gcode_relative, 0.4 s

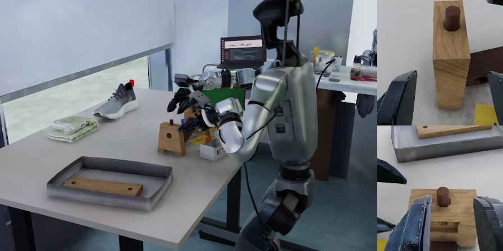R 332 90 135, -2 93 -37, 100 2 0, 29. L 273 123 98, 87 -1 -49, -2 -100 -3, 47. Camera -339 1240 549, 45 -83 -33, -88 -47 0

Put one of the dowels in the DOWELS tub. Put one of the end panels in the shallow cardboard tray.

T1 G91 G1 X0.3 Y-0.4 Z-0.2 A0.1 B0.0 C0.2 S29.7
T2 G91 G1 X-3.3 Y-4.1 Z-7.6 A-1.3 B-1.0 C3.7 S48.0
